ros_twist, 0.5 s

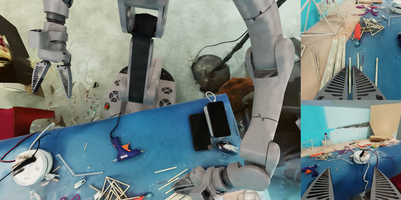R 211 -261 179, 92 -1 -38, -2 -100 -2, 119. L 496 263 18, 43 -50 -75, -76 -65 0, 11. Base. Camera 300 120 765, -20 -3 -98, -17 99 0

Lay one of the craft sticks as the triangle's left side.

right_twist: {linear: {x: 0.000, y: 0.000, z: 0.000}, angular: {x: 0.00, y: 0.00, z: 0.00}}
right_gripper: {position: 0.119}
left_twist: {linear: {x: 0.004, y: 0.001, z: -0.005}, angular: {x: 0.00, y: 0.00, z: 0.00}}
left_gripper: {position: 0.011}
cmd_vel: {linear: {x: 0.000, y: 0.000}, angular: {z: 0.000}}
